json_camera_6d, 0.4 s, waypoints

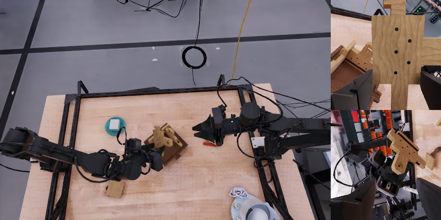R 111 77 760, -97 17 15, 22 56 80, 42. L -29 141 819, 70 -37 61, 68 12 -72, 50. Camera 996, -1 -44 -90
{"right": {"position": [0.111, 0.077, 0.760], "rotation": [-0.049, -0.814, 0.579, 0.221, 0.557, 0.801], "gripper": 0.042}, "left": {"position": [-0.029, 0.141, 0.819], "rotation": [-0.191, -0.922, -0.338, 0.684, 0.122, -0.719], "gripper": 0.050}}

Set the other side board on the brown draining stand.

{"right": {"position": [0.056, 0.065, 0.756], "rotation": [0.055, -0.323, 0.945, 0.312, 0.905, 0.291], "gripper": 0.041}, "left": {"position": [-0.028, 0.111, 0.807], "rotation": [-0.400, -0.867, -0.299, 0.616, -0.012, -0.788], "gripper": 0.038}}
